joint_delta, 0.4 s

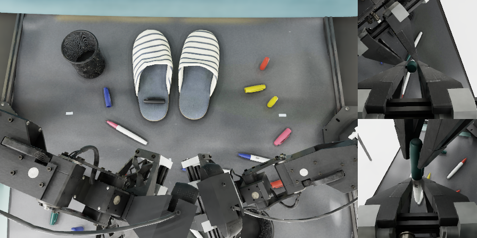R joints 20 -5 30 -14 2 14, -166 -3 230, -30 84 -45, 94 34 0, 10. L joints -20 5 -8 0 63 0, -167 6 279, -17 -47 -87, -94 34 0, 12. Camera -159 -21 784, 28 1 -96, 2 -100 -1

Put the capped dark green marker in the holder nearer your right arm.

R499503505489495512490 L500503486500516500488
